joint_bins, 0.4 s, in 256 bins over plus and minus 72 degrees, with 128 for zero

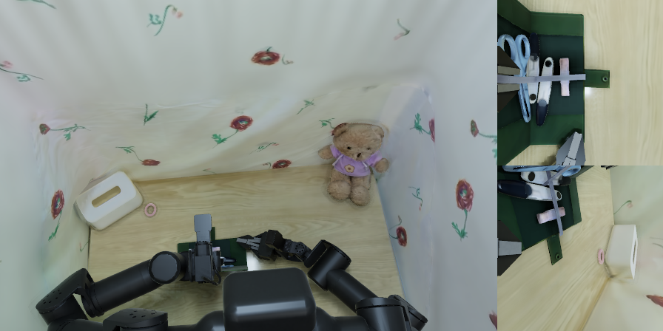R joints -3 -29 44 -91 -10 -2 28, 321 38 20, 29 88 -36, 95 -31 0, 0. L joints -23 56 -59 -138 123 20 90, 241 137 111, 17 0 -99, 3 -100 0, 10. Camera 9 30 1366, 40 -2 -92, -5 -100 0

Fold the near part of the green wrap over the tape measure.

128 128 128 128 128 128 128 0 115 124 125 142 144 134 127 18
